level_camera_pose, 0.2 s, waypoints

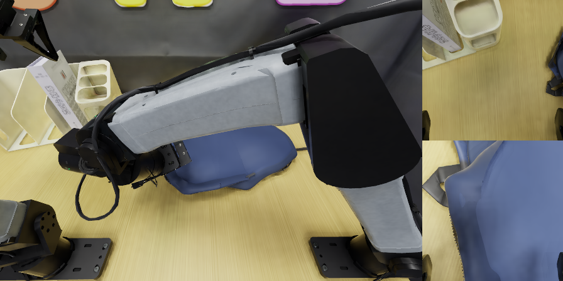R -117 342 282, 7 74 67, 90 -34 28, 98. L -362 103 354, -3 87 48, 100 2 2, 98. Camera 422, 0 69 72, 100 0 0
R471586320507574567590466528098 L409526339497587548600502502098

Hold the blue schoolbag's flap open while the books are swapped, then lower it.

R472591322514571569586457526098
